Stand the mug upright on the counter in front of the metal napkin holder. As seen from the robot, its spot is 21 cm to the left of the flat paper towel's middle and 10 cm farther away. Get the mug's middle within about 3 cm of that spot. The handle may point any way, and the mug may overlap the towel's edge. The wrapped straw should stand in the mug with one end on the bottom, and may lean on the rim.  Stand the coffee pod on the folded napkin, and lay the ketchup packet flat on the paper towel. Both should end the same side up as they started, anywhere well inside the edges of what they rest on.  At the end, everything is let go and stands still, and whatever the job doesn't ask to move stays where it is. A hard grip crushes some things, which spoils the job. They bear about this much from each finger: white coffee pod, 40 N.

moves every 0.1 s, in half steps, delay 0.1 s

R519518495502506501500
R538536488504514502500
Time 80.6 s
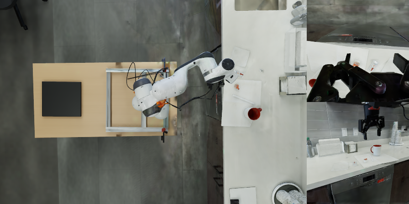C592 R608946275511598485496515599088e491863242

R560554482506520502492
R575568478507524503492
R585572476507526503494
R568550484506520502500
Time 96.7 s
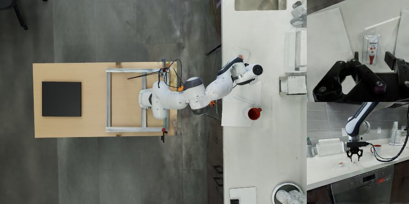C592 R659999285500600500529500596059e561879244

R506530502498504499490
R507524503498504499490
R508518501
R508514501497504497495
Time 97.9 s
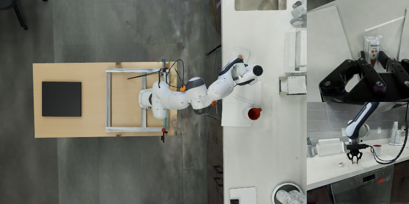C592 R660999286498600501530500595035e564881244

R501514503497502497483
R501514503
R501514503
R499514502
R499514502
R500486500
R501458498
R510448472497494497490
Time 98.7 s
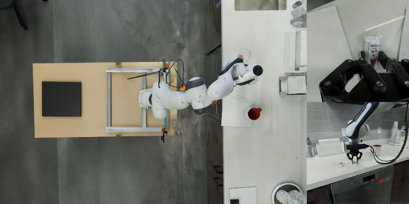C592 R660999286498600501530500595035e564881244

R516440444497486497490
R515442419496480500490
R517456401497478501490
R517470396497476503490
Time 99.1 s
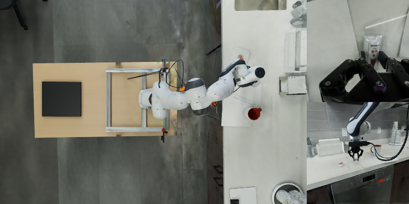C592 R664998280501600500525500597034e563880242

R515480400498476504490
R508484427498480504490
R507492440501482503490
R504498450501482503490
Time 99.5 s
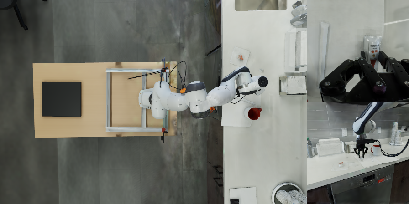C592 R668996264501600499513501599034e563880238

R505502452501482503490
R508504456501484503490
R509504465501488503490
R506508476501492503490
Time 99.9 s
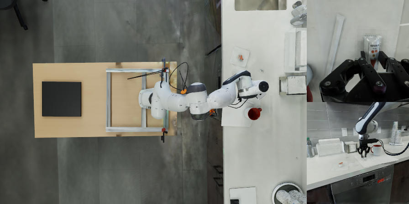C592 R669997258501600499506501600034e563880236

R504510486
R501512492
R502512494
R503512493
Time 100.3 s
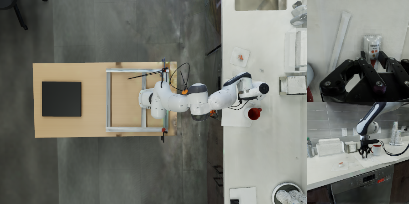C592 R669999256499600499504501600034e564881235

R506514492
R506508492
R508502492
R507498494
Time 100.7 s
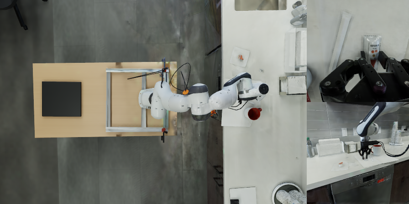C592 R669999256498600500504500600034e566883235

R509494495
R507494494
R507494494
R504496495
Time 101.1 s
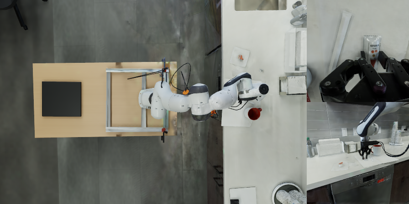C592 R670999256499600500504500600034e566883235

R502496496
hold
hold
hold
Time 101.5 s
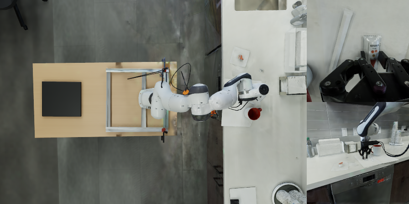C592 R670999255499600500504500600034e566883235

hold
R498498499498500499520
R498498499498500499520
R498498499498500499520
R498498499498500499511
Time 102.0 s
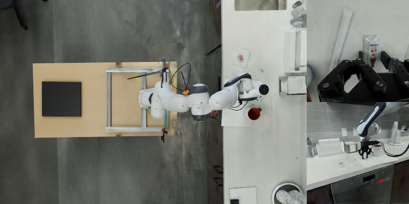C592 R670999255500600500504500600052e566883235

hold
hold
hold
hold
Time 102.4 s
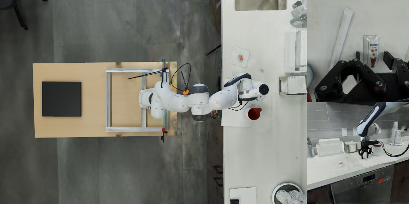C592 R670999255500600499503501600054e566883235

hold
R496500500
R495500502
R495502502
R497476501
R497452501
